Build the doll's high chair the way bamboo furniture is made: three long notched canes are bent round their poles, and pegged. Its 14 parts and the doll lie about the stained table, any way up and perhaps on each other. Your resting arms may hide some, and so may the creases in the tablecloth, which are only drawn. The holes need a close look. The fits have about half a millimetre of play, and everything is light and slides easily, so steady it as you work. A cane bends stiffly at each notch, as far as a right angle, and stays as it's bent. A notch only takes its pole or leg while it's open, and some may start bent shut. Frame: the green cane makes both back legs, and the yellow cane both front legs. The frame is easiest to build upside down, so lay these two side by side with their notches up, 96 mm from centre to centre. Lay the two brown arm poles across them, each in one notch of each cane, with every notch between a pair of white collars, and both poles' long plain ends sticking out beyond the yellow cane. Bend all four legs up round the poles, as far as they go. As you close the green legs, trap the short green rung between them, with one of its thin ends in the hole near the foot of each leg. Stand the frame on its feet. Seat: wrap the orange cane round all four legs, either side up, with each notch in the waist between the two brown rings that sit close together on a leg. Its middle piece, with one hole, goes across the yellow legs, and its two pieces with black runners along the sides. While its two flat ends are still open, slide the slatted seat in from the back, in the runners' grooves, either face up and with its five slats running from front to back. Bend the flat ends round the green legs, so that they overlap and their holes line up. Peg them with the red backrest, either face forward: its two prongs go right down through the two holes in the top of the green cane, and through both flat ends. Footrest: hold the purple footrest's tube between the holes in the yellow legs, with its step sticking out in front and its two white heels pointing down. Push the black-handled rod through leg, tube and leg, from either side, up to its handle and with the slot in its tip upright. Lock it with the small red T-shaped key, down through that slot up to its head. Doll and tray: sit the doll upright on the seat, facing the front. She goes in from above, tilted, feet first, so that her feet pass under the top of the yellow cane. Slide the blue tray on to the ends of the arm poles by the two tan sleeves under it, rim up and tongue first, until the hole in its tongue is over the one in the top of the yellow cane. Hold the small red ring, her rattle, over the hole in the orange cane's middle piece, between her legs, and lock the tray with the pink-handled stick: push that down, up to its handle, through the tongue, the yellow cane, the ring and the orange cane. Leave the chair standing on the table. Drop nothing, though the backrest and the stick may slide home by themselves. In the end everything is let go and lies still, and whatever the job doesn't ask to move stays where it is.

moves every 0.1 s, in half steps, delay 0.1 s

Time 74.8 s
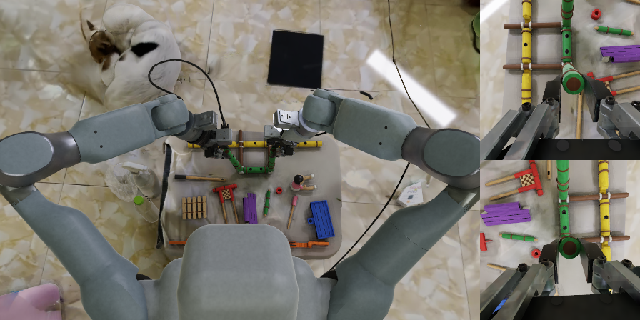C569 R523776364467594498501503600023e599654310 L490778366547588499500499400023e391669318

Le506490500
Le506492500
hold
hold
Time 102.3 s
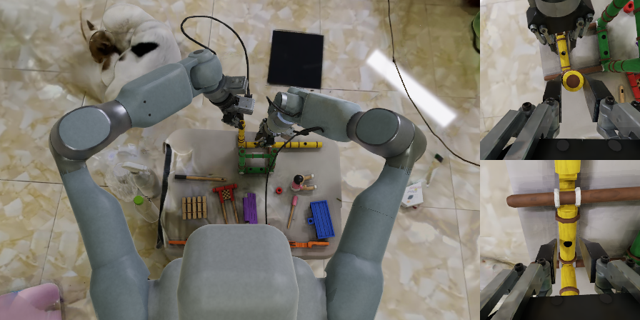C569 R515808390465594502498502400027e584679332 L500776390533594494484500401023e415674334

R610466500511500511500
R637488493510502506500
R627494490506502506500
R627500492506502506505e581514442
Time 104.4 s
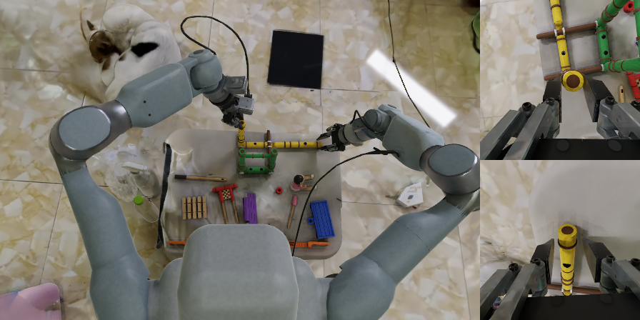C569 R568814389453587516498517401034e614685312 L500776389533594494484499401022e415674334

R494510502
R498504500498500500477
R500502502498500500477
R498500500498500500484
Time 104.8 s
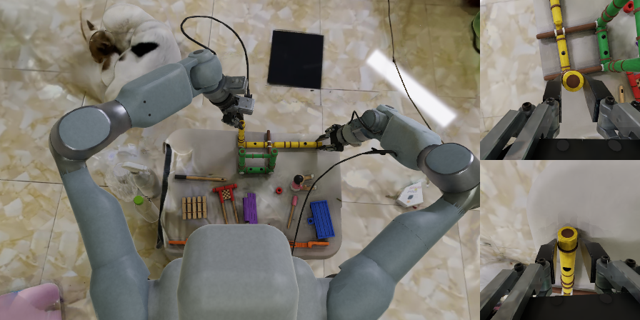C569 R568815389453587515498516401023e613686313 L500776389533594494484499401023e415674334

R498502500500500500489
R498502500500500502489
R498502500500500502489
hold
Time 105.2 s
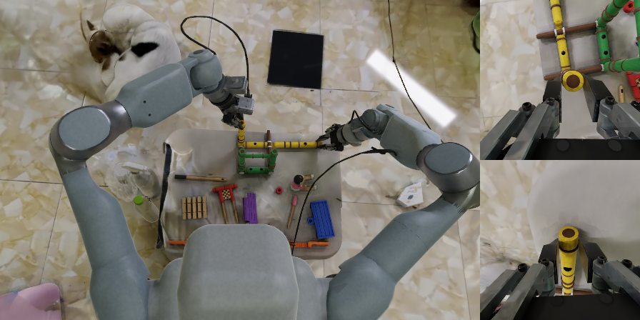C569 R568815389453587515498516401023e613686314 L500776389533594494484499401022e415675334

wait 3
R498498500
R498494500
R498486500
R496478500
R492464502500496500490
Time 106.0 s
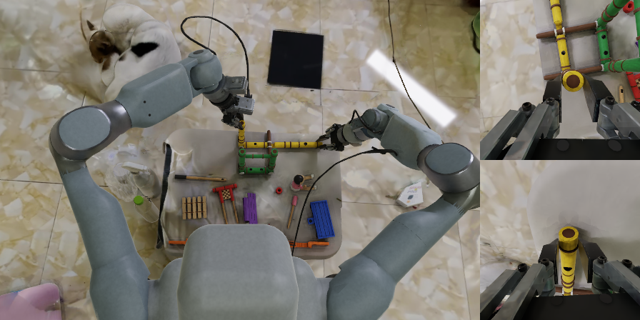C569 R568813389453587515498515401023e613685313 L500776389533594494484499401022e415675334

R490454501
R484442501500494500490
R478436503500492500490
R470432502498492500490
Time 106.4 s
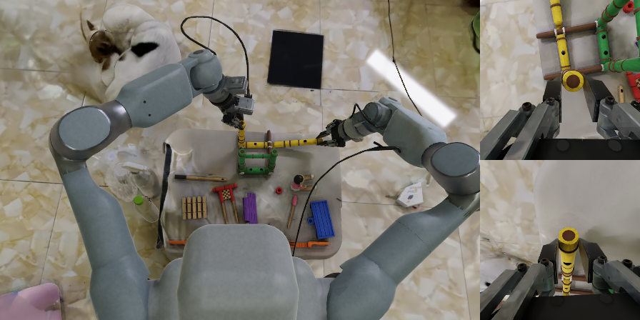C569 R566804389453587512502515401023e613680311 L500776389533594494484499401022e415675334

R464430502498492500490
R454430504498492502490
R448432503498494502490
R440436503498494502490e490480503
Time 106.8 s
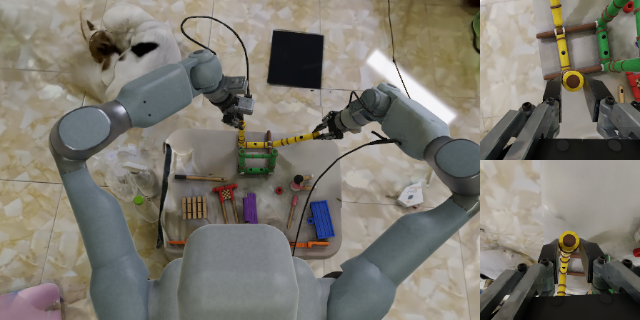C569 R560792389453588508506512401023e611675311 L500776389533594494484499401022e415675334

R434440503496492502490e486482507
R430448502496492502490
R426454502496494502490
R426462500494496502490
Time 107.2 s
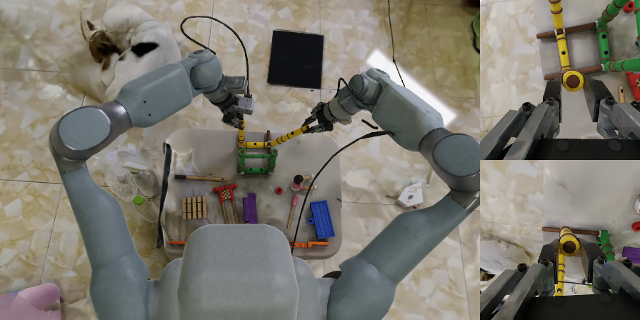C569 R548781390453588503509508401023e608671313 L500776389533594494484499401022e415675334

R428470498494496502490
R436480499494496500490
R446486499494496500490
R460492500
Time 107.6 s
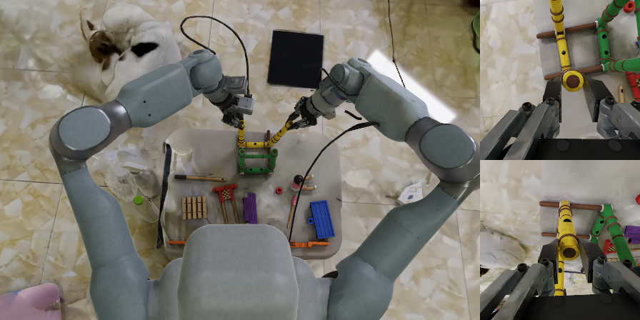C569 R535776390453588498512504401023e602668317 L500776389533594494484499401022e415675334

R468496498498500494490
R472498499499500490490
R472498499501498490490
R480500499500500492490
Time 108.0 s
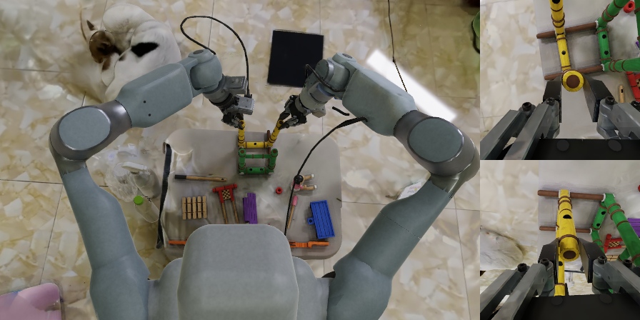C569 R529776390457590497512502401023e596666320 L500776390533594494484499401022e415675334

R484500499500500492490
R486500499499500490490
R484500499499500490490
R488500499500500492490
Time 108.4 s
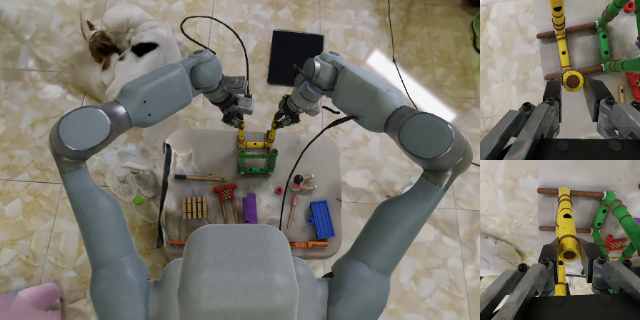C569 R526776390463593496512501401023e592664322 L500776390533594494484499401022e415675334

R492500500500500494490
R492500500500500494490
R494500500
hold
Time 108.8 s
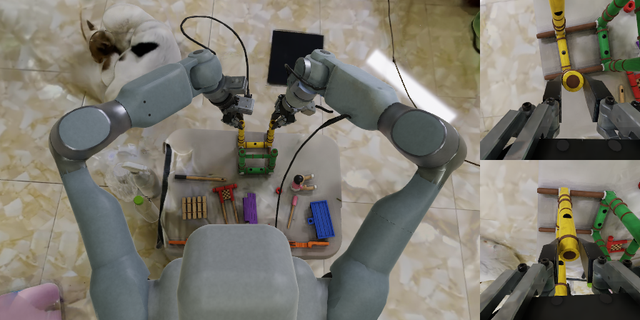C569 R525776390467594497512501401023e590663323 L500776390533594494484499401022e415675334

hold
hold
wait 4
R496500500500498500514 L500500500500500500514
R496500500500498500512 L500500500500500500512
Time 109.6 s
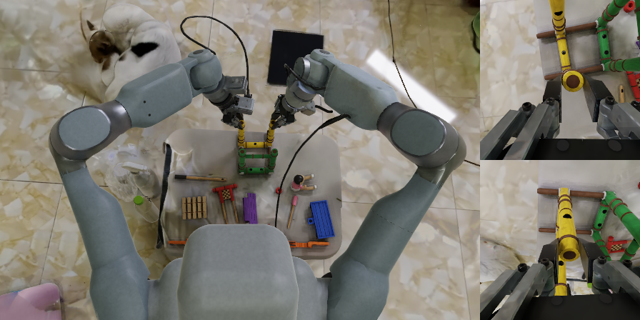C569 R525776390467594497513501401025e589663323 L500776390533594494484499401024e415675334

R498500500500500500509 L500500500500500500509
hold
hold
hold
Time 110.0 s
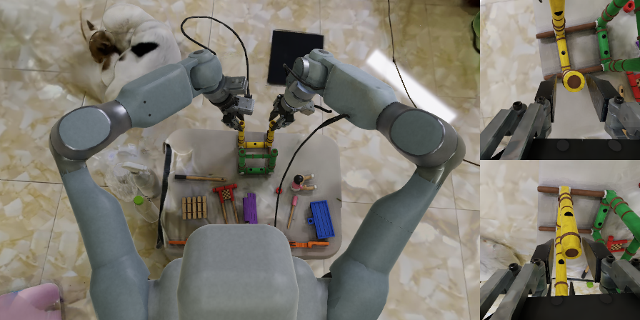C569 R524776390467594497513501401034e589662323 L500777389533594494484499401033e415674334

hold
R504492500 L498490502
R508484500 L494482502
R514464503 L488462505
R518450503 L484450505
R516456507 L488456505
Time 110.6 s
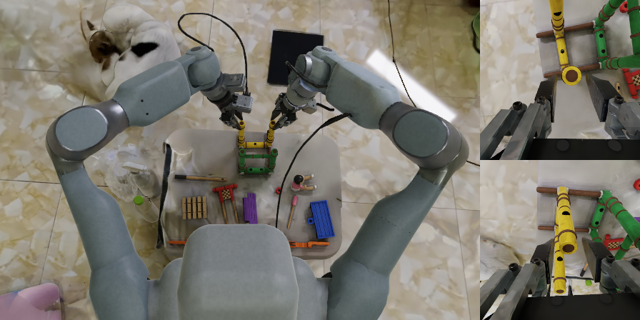C569 R526770389467594496513500401034e590661322 L498771389533594494484499401033e414672333

R512470507 L492470504
R506486502 L496486500
R504494502 L498492502
R502496502
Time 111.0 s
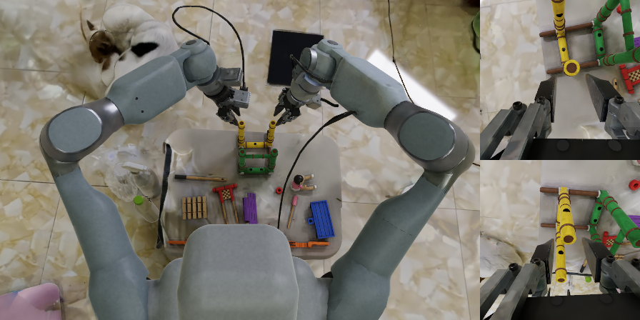C569 R527767390467594496513501401034e591659320 L497767390533594494484499401033e413670332

R502496502
hold
hold
hold
hold
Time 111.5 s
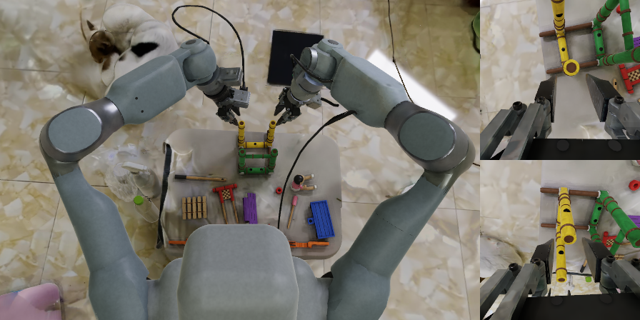C569 R528766390467594497513501401034e591659320 L497767390533594494484499401033e412670331

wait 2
L493486490500498496500
L485474479498496494500
L479486435499496490500
L481506391499496488500
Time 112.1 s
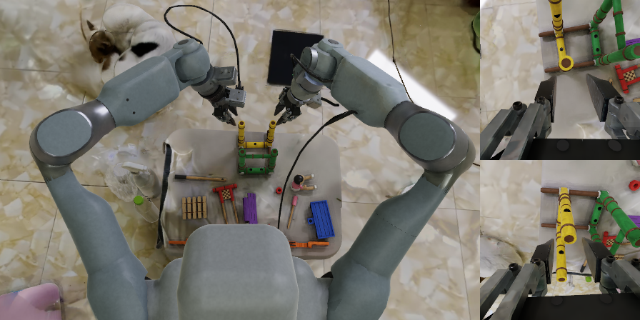C569 R528766390467594497513501401034e591659320 L494763386537593496488501401033e404670327

L483532361497498490500
L491542357496500492500
L495550358496502492500
L495556360496500494500
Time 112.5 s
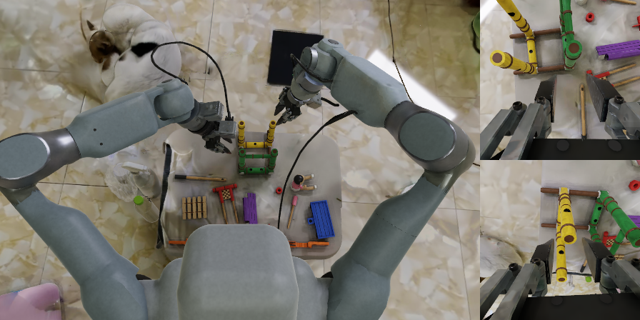C569 R528766390467594497513501401034e591659320 L491770361544590497491502400033e387673316

L495564358494500494500e450524459
L497566360494502494500e458526464
L497570364494500494500
L501572364494500494500
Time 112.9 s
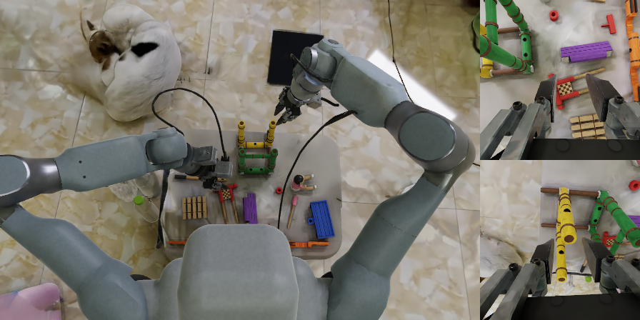C569 R528766390467594497513501401034e591659320 L490783337548587498493501400033e377680309

L505574364494500492500
L509576368494498492500
L514582375492498492500e498552508
L522584383493498490500e509558522
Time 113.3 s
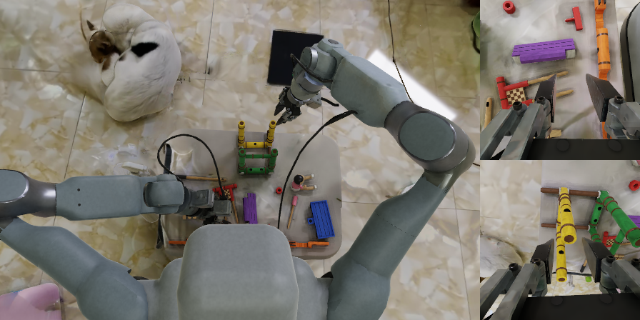C569 R528766390467594497513501401034e591659320 L492798314554584498496501400033e373690307

L520568419494498492500
L519550449494498494500
L511524481
L501512490
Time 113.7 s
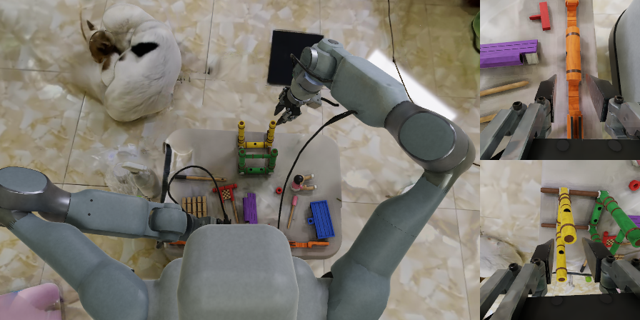C569 R528766390467594497513501401034e591659320 L495809304558582497497499400033e375698310

L500502496
L500502496
L500502496
L500502496
L500502496
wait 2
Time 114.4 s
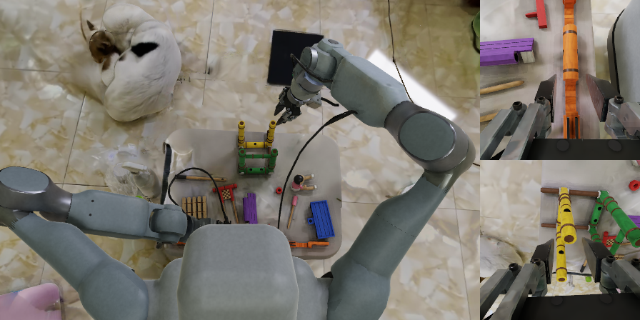C569 R528766390467594497513501401034e591659320 L495809303558582497497498400033e376700311

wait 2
L508510498500502500494
L514518499500502502494
L514518501502500502495
L512514501
L506508498
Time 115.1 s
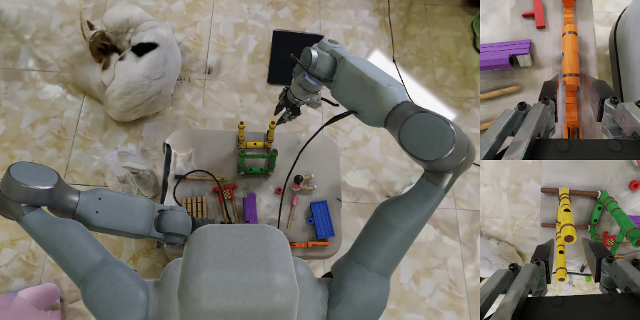C569 R528766390467594497513501401034e591659320 L498812303557582497497499400028e379702314

L504506502
L506508502e515498517
L510512501e519500519
L506512500
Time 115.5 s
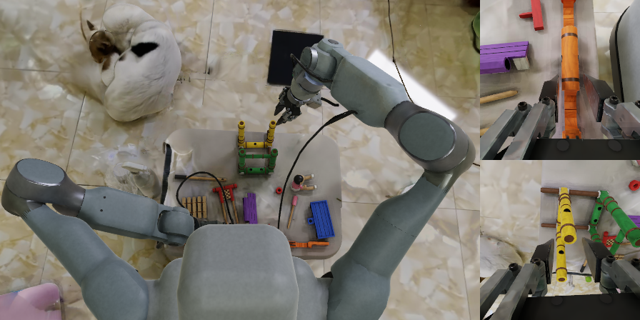C569 R528766390467594497513501401034e591659320 L499814303557582498496499400027e381703317

L504508500
L502504500500500500482
L502500502500500500482
L502500502500500500488
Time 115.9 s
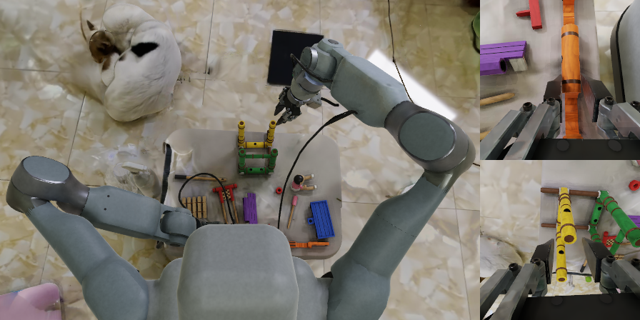C569 R528766390467594497513501401034e591659320 L500815303557582497496499400020e383703318

L500500502500500500490
L500500502500500500490
L500500502500500500490
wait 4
R493500484502498498500 L500490502
R486498467506498494500 L500480502
R468496428512494491500 L500456506494498498490
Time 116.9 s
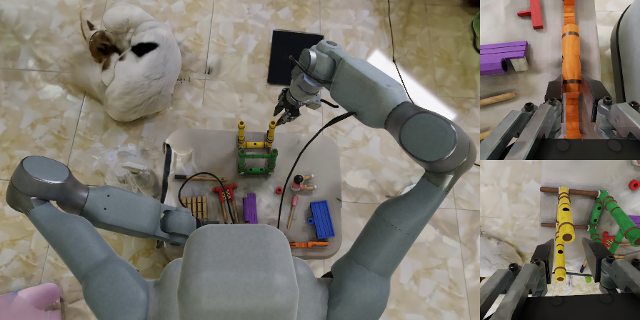C569 R526766388468595499513503401034e591656318 L500814303557582497496499400020e382701317

R451492397517490487500 L500440508488496497490
R440490373517486485500 L498434536468490494490
R438490371517486485500 L495434552446486489490
R437492369517486485500 L492440588444480489490
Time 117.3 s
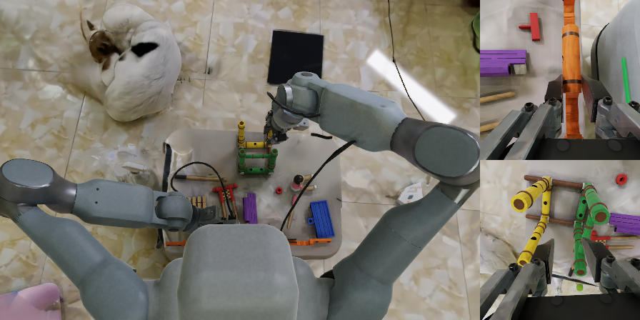C569 R516764368478597510519515403034e591647310 L499801304561576478501472404020e379696314

R439492369519486485500 L490444588444480491490
R440492373519486485500 L488444581442482491490
R444492377517484485500e425440480 L488446579442482491490
R458494410513488489500e421440476 L488448577442480493490
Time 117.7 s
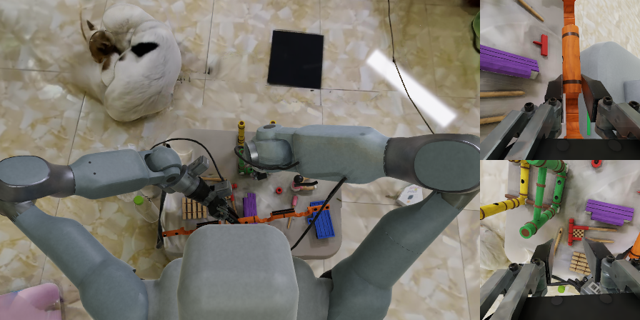C569 R503762343487597521528524407034e585639306 L497788318570556455508432427020e380694316

R479496445510492491500 L486450571440482493490
R491498476506496496500 L488450570440482491490
R497500490e465468472 L489454568442482491490
Re460462464 L490472548460488496490e538498532
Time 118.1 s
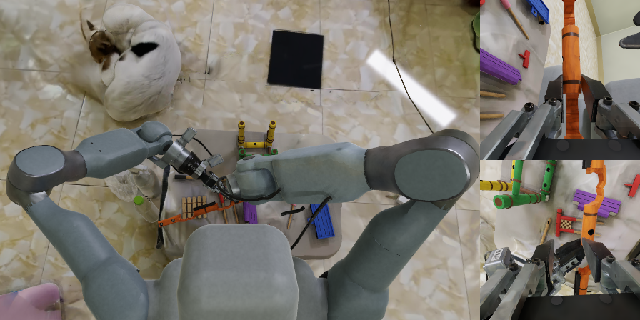C569 R499762335489596525532527409034e575632303 L495775330579527445508406466020e386696322

R508498506 L492486532474492499490e537482528
R504498502 L495494514488496499490
Re489490489 L496502506
Re488490491
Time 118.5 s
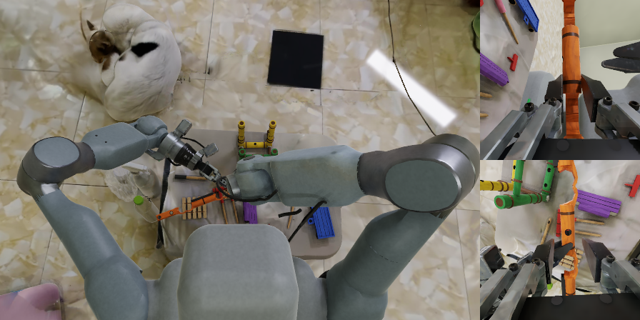C569 R500761336489596526532528409034e571628299 L495773334581520446508403476020e391696325

hold
hold
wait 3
R500520504
R498536508
